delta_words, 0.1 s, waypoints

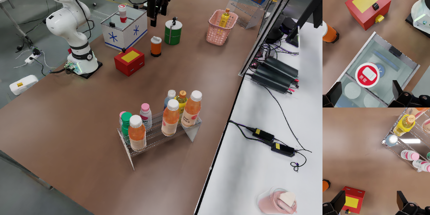R 9 363 694, -1 100 5, -42 4 -90, 87. L -245 551 1292, 5 97 -22, -98 0 -20, 87. Camera 877, 4 81 59, 100 -5 0

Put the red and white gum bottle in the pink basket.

L right 3 down 19 near 4 tipaway 0 close 5
